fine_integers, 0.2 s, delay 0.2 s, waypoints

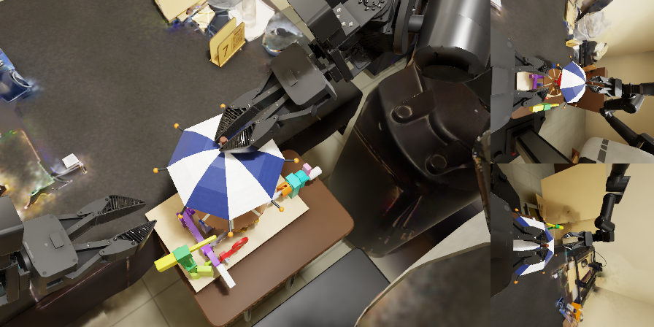R 368 53 291, 12 86 -50, 99 -14 0, 12. L 367 201 221, 1 -88 -47, -100 -1 0, 29. Camera 134 182 787, 35 -24 -91, -58 -82 0
36789,5305,29078,-17188,-14846,-9864,1170,36697,20112,22101,15642,-15553,9404,2884

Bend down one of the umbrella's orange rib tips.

36662,5259,29087,-18339,-13866,-10533,0,36732,19709,22106,15564,-15530,9437,2970
